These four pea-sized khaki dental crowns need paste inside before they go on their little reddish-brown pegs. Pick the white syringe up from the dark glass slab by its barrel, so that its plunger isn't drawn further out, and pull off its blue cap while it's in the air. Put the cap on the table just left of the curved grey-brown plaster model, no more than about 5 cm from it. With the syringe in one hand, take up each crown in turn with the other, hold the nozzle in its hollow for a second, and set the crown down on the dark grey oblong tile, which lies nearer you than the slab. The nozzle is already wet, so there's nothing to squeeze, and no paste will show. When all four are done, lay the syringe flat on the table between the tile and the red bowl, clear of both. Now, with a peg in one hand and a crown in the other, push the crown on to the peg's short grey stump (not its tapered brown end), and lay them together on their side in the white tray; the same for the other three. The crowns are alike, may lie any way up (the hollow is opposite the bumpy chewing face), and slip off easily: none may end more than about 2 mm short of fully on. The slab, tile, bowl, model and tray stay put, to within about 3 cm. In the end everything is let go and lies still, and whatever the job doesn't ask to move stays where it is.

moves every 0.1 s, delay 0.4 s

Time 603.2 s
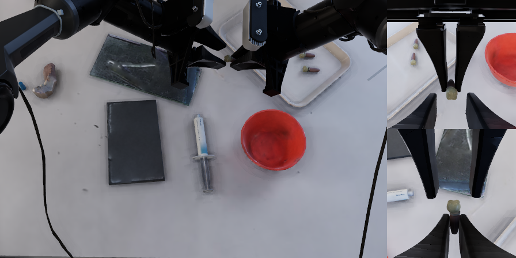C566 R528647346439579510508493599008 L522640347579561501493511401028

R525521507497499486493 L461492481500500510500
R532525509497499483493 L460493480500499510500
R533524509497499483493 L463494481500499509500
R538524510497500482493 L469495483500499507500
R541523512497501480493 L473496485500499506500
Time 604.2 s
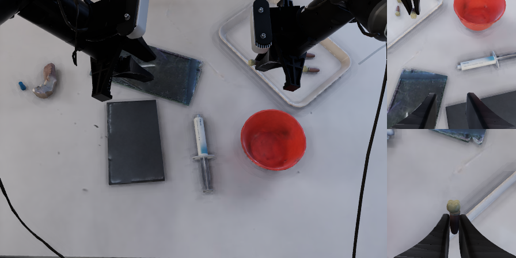C566 R544658352467594506500494600008 L494634334564577501491509401028

R535512511500503485493 L498497498
R531510510500503487493 L498497498
R521513507500502491493 L498497499
R512516504500502495493 L499498499
R506515503500501497493
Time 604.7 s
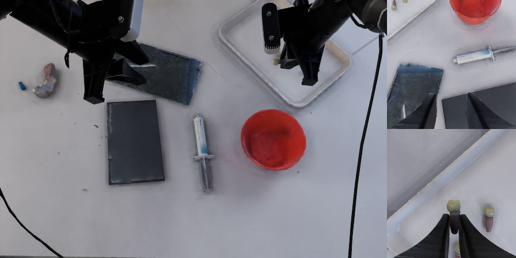C566 R556663357486599506500494600008 L493634334563578501491508401028

R503514503
R501513502
R500513502
R499513501500501499493
R499514500
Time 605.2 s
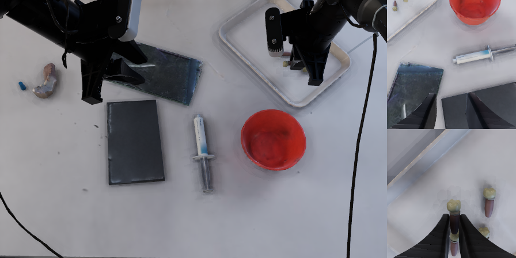C566 R561667358494600505501495600008 L492633333563578501491509401028

R499513500
R500510500
R501508500
R502507500
R502506500
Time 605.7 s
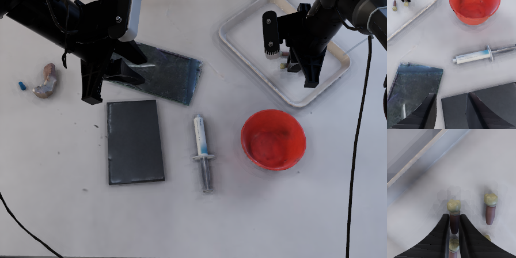C566 R560670359494600505501495600008 L492633333563578501491509401028

R502506500
R502506500
R502506500
R502504500
hold
hold
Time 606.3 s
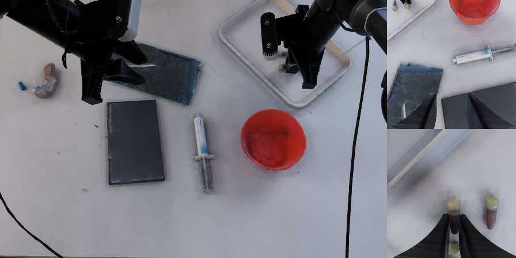C566 R560671359495600505502495600008 L492633333563578501491509401028

hold
R498500500
R496500500
R495500500
R495499500
R495499500500500501514
R496499500500500501510
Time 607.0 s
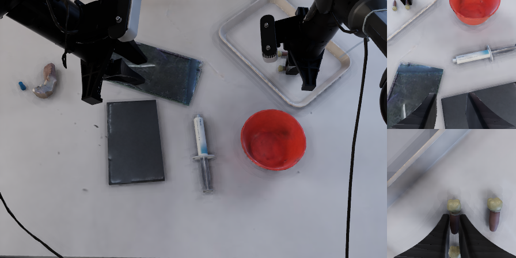C566 R560672359496600505502495600008 L492633333563578501491509401028

R496500500500500501507
R496500499
R497500499
R497500499
R497489498
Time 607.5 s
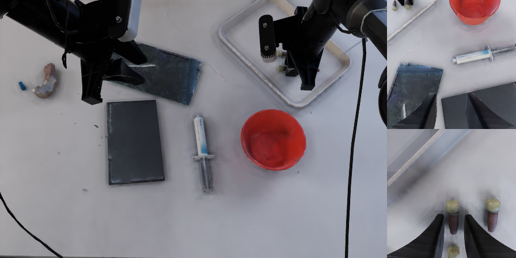C566 R560672359496600506502494600018 L492633333563578501491509401028

R498478497
R504465498503500501500
R511453498506500501500
R521454499513500501500
R533462498516500501500
R534473499516500500500
R530478504515500500500
R519484504510500500500
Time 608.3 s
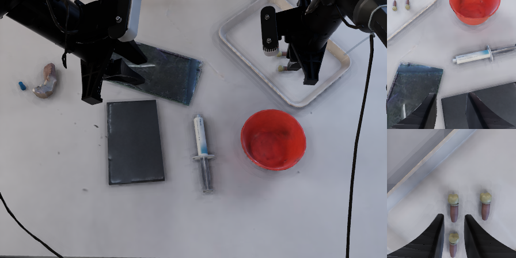C566 R560663358495600509501492600018 L492633333563578501491509401028

R511488504506500500500
R506491503504500500500
R505492502503500500500
R505492502
R505492503
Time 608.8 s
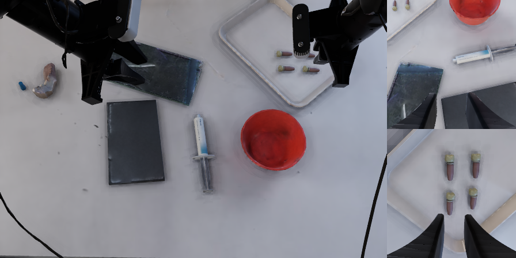C566 R569655357494597523502477597018 L492633333563578501491509401028

R505494503
R503496502
R502498501
hold
hold
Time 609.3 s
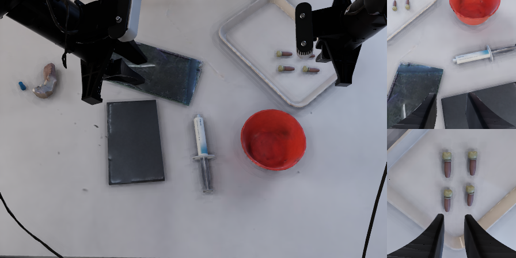C566 R570654357494597525502475597018 L492633333563578501491509401028

hold
hold
hold
hold
hold
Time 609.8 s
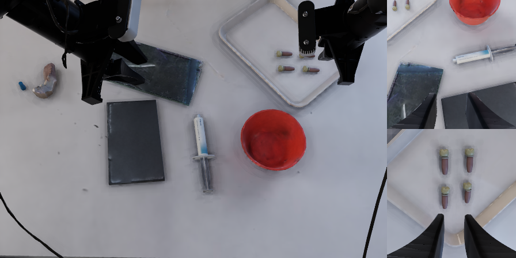C566 R570654358494596526502474597018 L492633333563578501491509401028

hold
hold
hold
hold
hold
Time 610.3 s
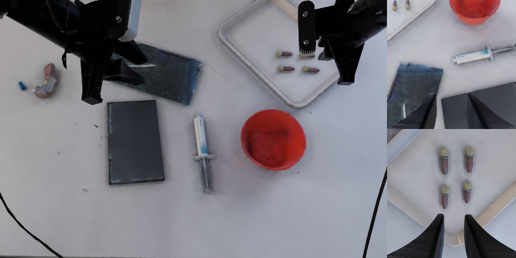C566 R571654358494596526502474597018 L492633333563578501491509401028

hold
hold
hold
hold
hold
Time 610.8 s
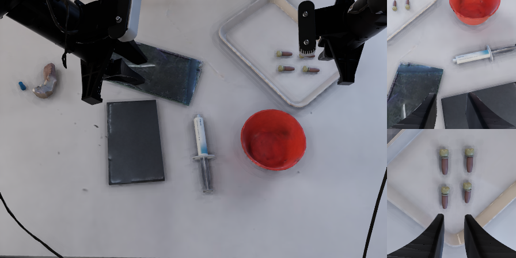C566 R571654358494596526502474597018 L492633333563578501491509401028

done
